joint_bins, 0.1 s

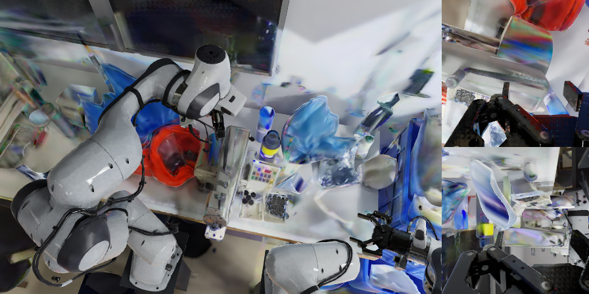R joints 15 -77 -98 -144 -20 89 -109, 178 -414 160, 25 91 -34, -97 26 0, 86. L joints -31 -33 6 -136 3 105 39, 358 94 358, 4 -2 -100, 92 38 3, 73. Camera -178 -31 1284, 44 9 -89, 21 -98 0

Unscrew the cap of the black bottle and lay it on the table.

128 128 128 128 128 128 128 247 125 136 127 135 127 128 132 214
